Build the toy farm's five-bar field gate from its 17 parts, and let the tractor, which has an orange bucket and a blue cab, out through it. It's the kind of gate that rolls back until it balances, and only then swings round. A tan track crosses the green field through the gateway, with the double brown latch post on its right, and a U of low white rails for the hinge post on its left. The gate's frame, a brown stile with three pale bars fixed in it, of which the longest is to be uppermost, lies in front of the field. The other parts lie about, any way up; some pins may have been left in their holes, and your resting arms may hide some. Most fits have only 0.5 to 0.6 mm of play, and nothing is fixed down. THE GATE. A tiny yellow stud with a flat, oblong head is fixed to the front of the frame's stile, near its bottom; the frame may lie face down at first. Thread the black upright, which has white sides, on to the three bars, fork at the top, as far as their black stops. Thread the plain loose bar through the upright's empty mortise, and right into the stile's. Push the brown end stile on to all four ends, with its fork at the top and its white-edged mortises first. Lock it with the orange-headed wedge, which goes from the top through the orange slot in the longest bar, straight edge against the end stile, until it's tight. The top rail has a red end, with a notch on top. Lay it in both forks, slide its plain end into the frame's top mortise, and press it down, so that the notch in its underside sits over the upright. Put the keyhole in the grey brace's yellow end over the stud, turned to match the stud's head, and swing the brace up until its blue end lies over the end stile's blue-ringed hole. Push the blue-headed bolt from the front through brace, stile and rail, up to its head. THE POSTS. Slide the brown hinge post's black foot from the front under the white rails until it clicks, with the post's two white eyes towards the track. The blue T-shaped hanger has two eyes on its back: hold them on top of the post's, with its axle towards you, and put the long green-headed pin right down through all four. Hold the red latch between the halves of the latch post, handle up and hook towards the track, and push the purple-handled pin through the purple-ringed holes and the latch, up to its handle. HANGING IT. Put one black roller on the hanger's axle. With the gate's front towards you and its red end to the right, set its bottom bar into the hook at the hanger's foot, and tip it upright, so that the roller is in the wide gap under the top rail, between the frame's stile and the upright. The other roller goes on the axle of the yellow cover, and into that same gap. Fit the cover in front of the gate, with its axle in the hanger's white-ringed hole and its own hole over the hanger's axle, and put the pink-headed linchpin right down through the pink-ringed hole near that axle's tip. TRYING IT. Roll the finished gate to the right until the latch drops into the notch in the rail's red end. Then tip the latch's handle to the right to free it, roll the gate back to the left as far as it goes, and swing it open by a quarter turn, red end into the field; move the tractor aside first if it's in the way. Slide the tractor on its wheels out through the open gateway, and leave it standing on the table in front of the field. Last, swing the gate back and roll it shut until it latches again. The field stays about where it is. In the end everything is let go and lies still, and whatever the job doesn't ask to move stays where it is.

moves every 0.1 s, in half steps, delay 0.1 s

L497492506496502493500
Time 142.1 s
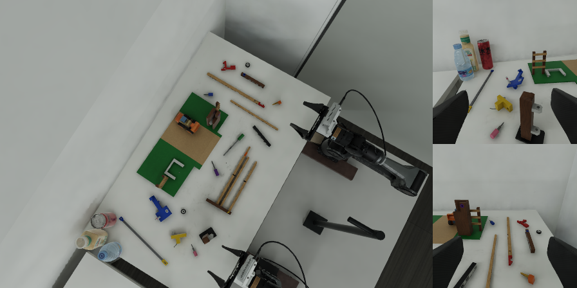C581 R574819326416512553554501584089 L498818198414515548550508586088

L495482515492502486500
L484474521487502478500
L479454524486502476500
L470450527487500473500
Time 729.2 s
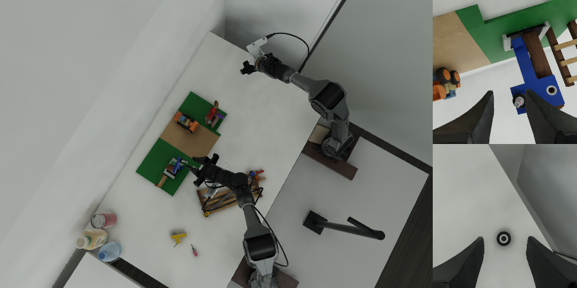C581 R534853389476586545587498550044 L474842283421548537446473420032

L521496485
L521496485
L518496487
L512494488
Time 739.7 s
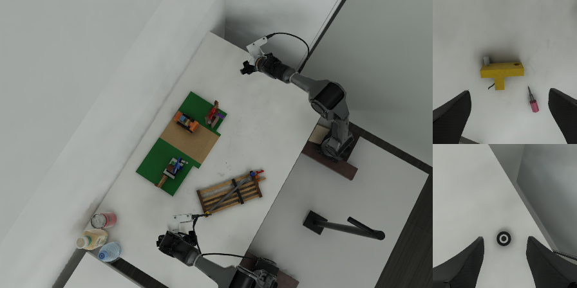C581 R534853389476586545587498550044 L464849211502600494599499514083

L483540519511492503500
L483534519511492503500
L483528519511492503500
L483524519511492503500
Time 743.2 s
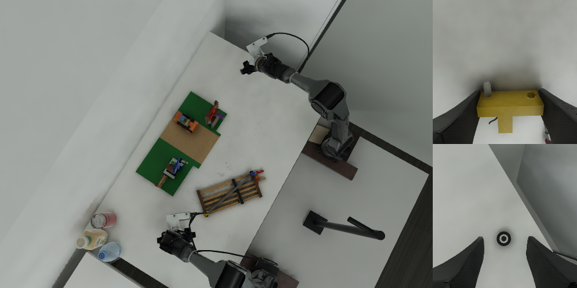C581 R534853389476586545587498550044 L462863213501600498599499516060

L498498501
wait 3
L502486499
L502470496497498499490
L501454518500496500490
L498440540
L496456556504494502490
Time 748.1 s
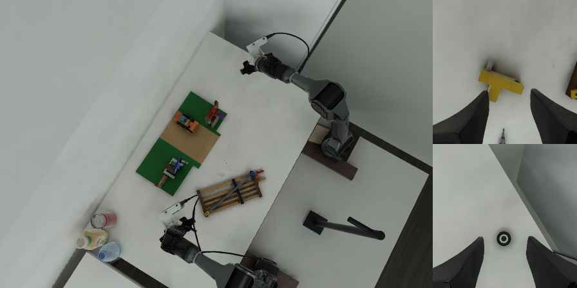C581 R534853389476586545587498550044 L464852223501599514582491557041

L504484507518452487500
L504484507518452487500
L501484506518452487500
L500486507518450487500
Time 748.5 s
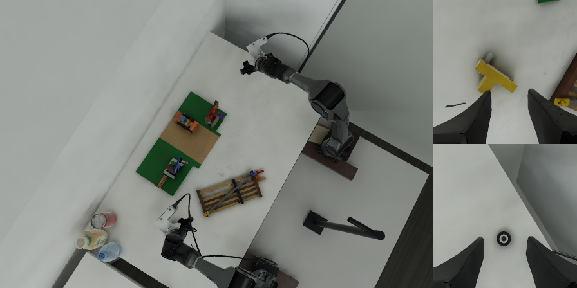C581 R534853389476586545587498550044 L466851223504598521563481575038

L498486508518450487500
L498486508517450485500
L499486505517452485500
L497486506519452484500
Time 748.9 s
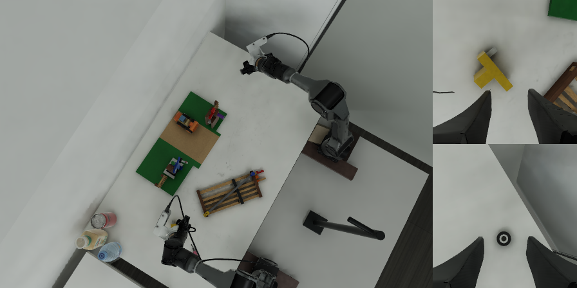C581 R534853389476586545587498550044 L466850223505596529539472587038

L497488506518452483500
L497488506518452483500
L497488506517452481500
L497490506517452481500
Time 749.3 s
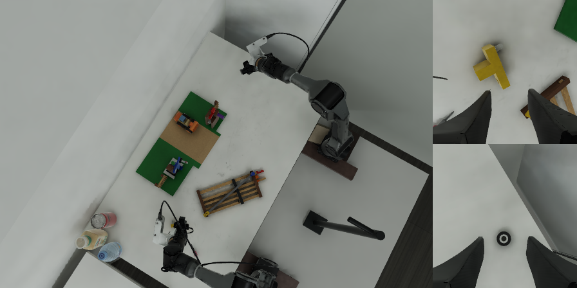C581 R534853389476586545587498550044 L467850222506593536513463592038

L496490505517452481500
L496490505518452480500
L496490505517452478500
L494490506517452478500
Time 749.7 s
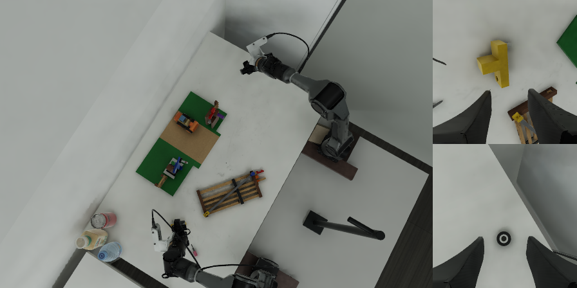C581 R534853389476586545587498550044 L466850222505590543485458590038

L494490506517452478500
L496490505517452478500
L495490503519454477500
L493490504518454475500
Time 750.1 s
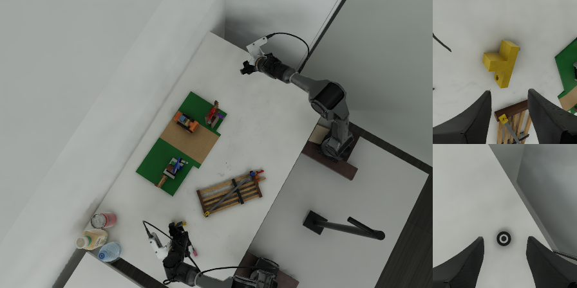C581 R534853389476586545587498550044 L466851221504587549458457580038

L493488504518454475500
L493490504518454475500
L493490504518454475500
L492490502520454474500
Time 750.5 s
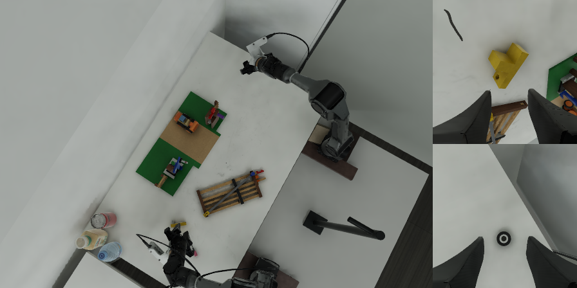C581 R534853389476586545587498550044 L466851220501584555435459564038

L492490502519454473500
L494492501519454473500
L493494500520454472500
L493494500520456472500
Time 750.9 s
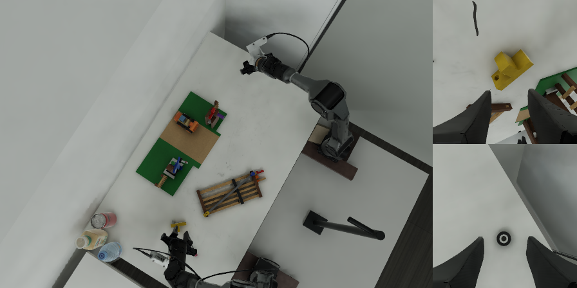C581 R534853389476586545587498550044 L465852218498580560417466543038

L491494501520456472500
L491498501519456470500
L493502500521456469500
L494504497522456466500
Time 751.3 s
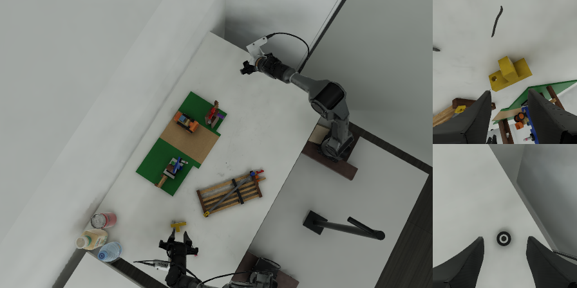C581 R534853389476586545587498550044 L464852216493577563405475520038

L495504499521458469500
L495504499519462470500
L497502502517472478500
L497500502517476478500
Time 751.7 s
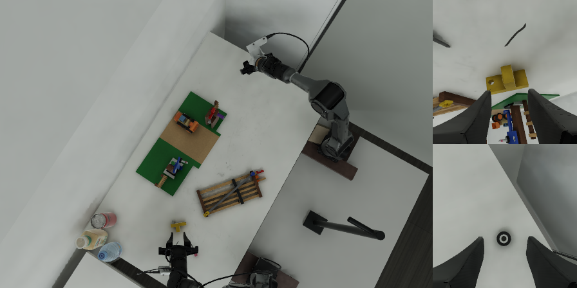C581 R534853389476586545587498550044 L463854214489575566401488497038

L498500504517476478500
L499500505517478481500
L501500506516482484500
L502496508513490487500
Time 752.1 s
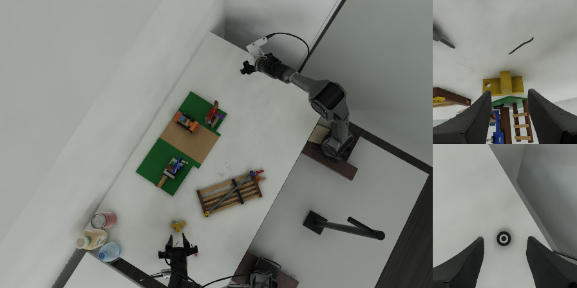C581 R534853389476586545587498550044 L462855213487574566401495485038

L502494511513494490500
L503492512512496493500
L504492514512498493500
L504492514512498493500
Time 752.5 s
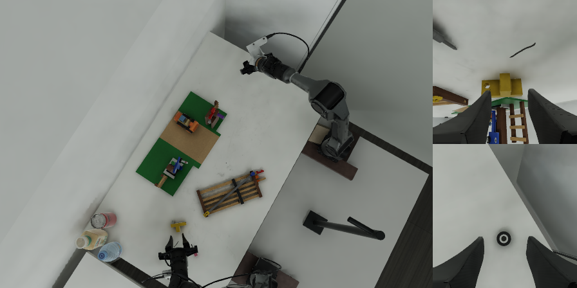C581 R534853389476586545587498550044 L462856212486573567402498482038

L505492513510500494500
L503492510508502498500
L502494508
L500496504
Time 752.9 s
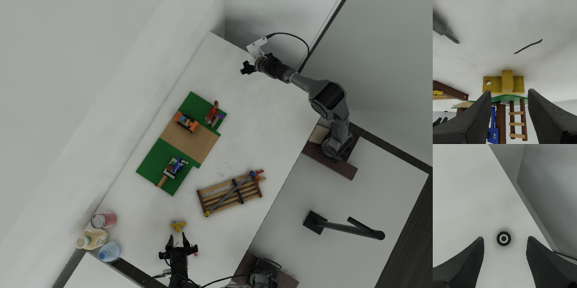C581 R534853389476586545587498550044 L462855214487571569402501481038

hold
hold
hold
hold
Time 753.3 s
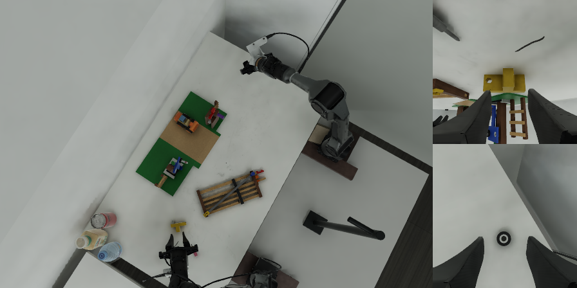C581 R534853389476586545587498550044 L463855214487570570402501481038

L500510507499504503500
L499520514499508503500
L498518513499506503500
L496520514
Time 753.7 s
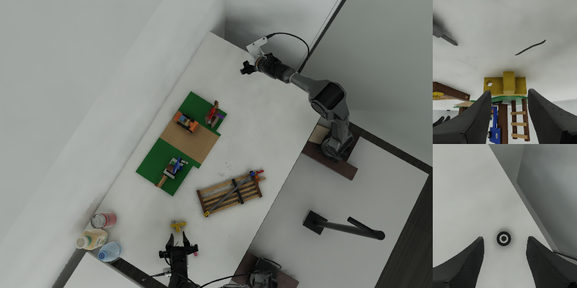C581 R534853389476586545587498550044 L463857215489570571401501483038

L494518513
L494520513498502504500
L496516509
L495514508
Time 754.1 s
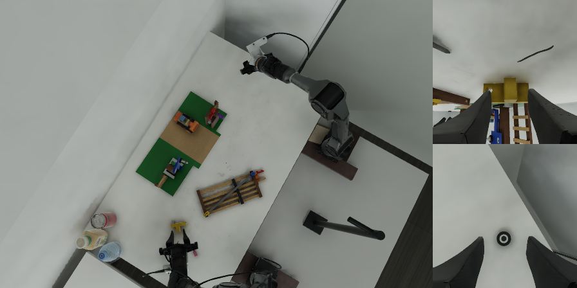C581 R534853389476586545587498550044 L463859217489569571401501484038

L495516508
L496516509
L496514509
L497508506
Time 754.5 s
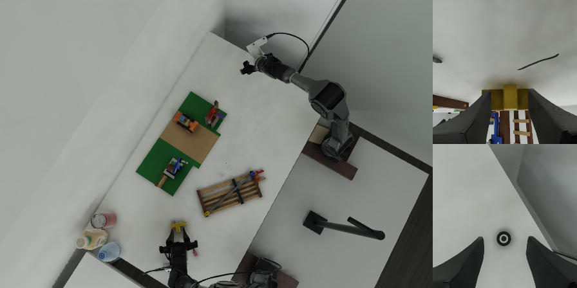C581 R534853389476586545587498550044 L462862218489569571401501485038

L499504503
hold
hold
L500502500497502502462
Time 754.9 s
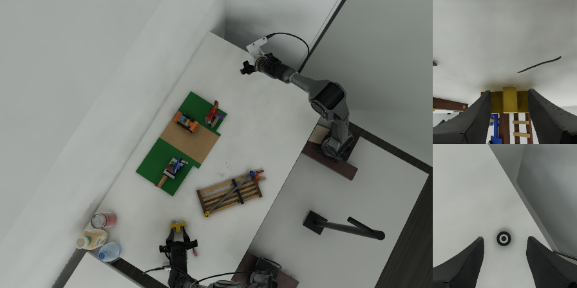C581 R534853389476586545587498550044 L462862218489569571401500484038

L500502500498502501462
L500500500498502501477
L500500500498500501487
L500500500498500501487
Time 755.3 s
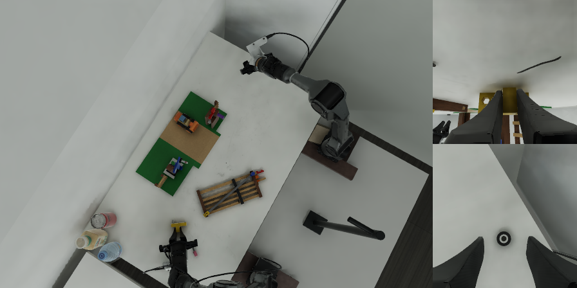C581 R534853389476586545587498550044 L462863219489570571401500485013

L500500500498500501487
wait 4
R498512504499498498485
R494526506499496498485
R494524506499496498493
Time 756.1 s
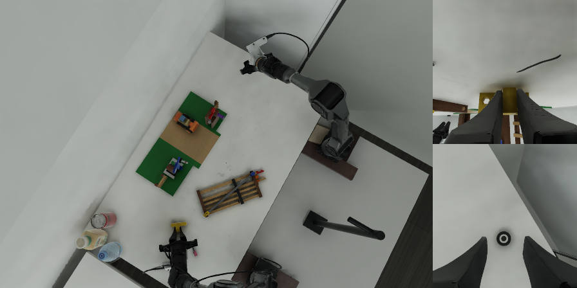C581 R534854389476586544586498550033 L462863219489570570401499485013

R492524510
R491520512499500503500
R489520513
R491514512
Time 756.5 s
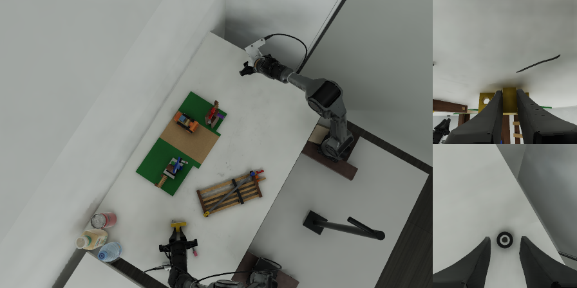C581 R533858390477587543586497552030 L462863219489570570401499485013

R494512513
R494512513
R495514515
R495512515
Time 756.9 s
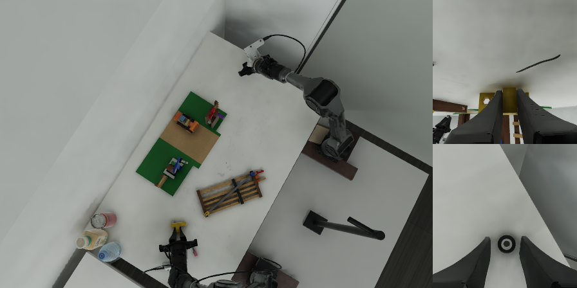C581 R532861390477587543585498552030 L462863219488570570401499485013

R496506514
R497500511
R499498510
R499496510
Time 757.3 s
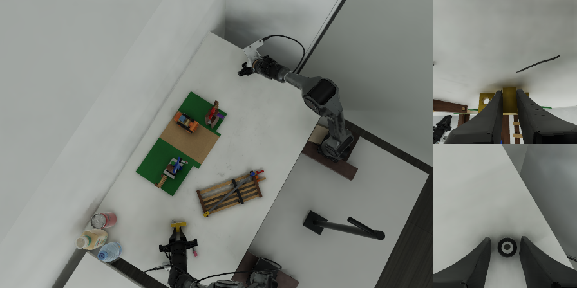C581 R532863391476587542586498552030 L462863219488570570401499485013

R499496510
R499498510
R500498507
R499498505
hold
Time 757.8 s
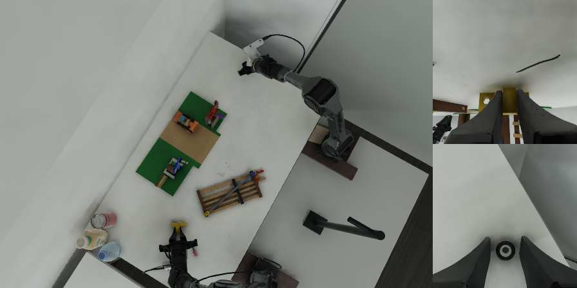C581 R532862392476587543586498551030 L462863219488570570401499485013

R499500503
R500502500
hold
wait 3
R502502499500500500471
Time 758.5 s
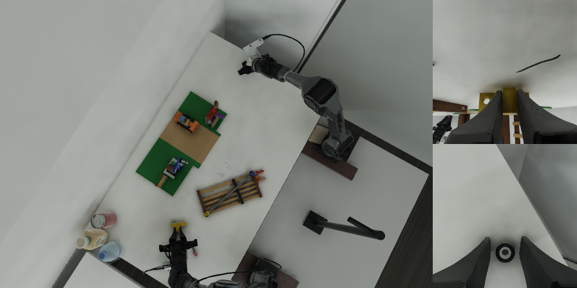C581 R532862392476587543586498551030 L462863219488570570401499485013

R502502499500500500471
R502502499500500500482
R502502499500500500482
R502502499499500498482
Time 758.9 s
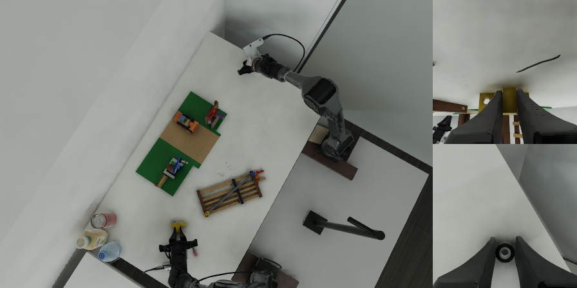C581 R532862392475587544586498551019 L462863219488570570401499485013

R502502496
R502502496
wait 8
L503480501501502497490
L505460501501502495490
L516438511501514502490
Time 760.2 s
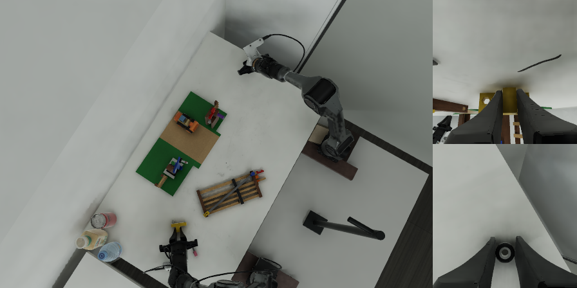C581 R532862392476587544586498551019 L462862219489571570401500485013

L522422522499526510490
L522434522497530515490
L521454520495530515490
L519470517495526515490
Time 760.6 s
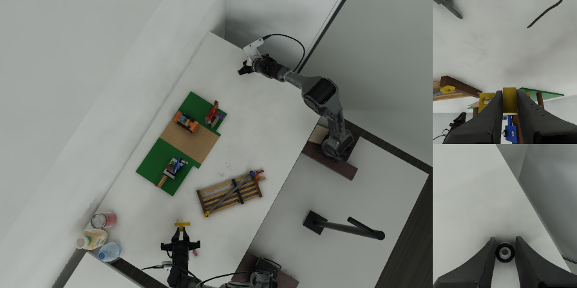C581 R532862392476587544586498551019 L467852220495572569400497497013

L515474517495524515490
L522472517494532517490
L529472518492540521490
L533474517491544524490
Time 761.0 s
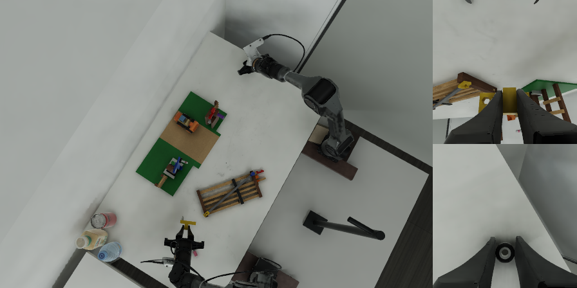C581 R532862392476587544586498551019 L472849222501575566401491513013

L534478515489546525490
L533482513489546525490
L531484510487546526490
L529486506487546526490
